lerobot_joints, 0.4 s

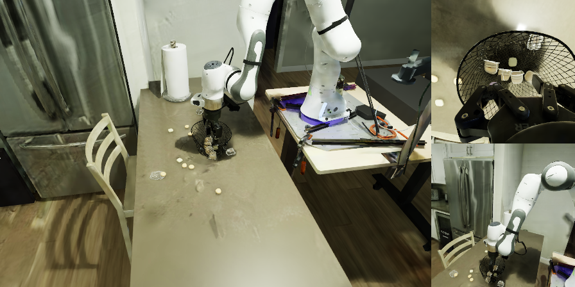R joints -1 31 5 -132 -11 165 -4, 510 47 80, 2 0 -100, -32 95 -1, 65. Camera 658 1011 823, -13 -77 -62, -99 17 0
{"j1.pos": -1.0, "j2.pos": 31.5, "j3.pos": 4.8, "j4.pos": -132.5, "j5.pos": -11.1, "j6.pos": 165.0, "j7.pos": -3.7, "grip.pos": 73}

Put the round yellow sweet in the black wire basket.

{"j1.pos": 3.4, "j2.pos": 20.0, "j3.pos": 9.6, "j4.pos": -133.2, "j5.pos": -7.8, "j6.pos": 152.9, "j7.pos": 2.7, "grip.pos": 100}
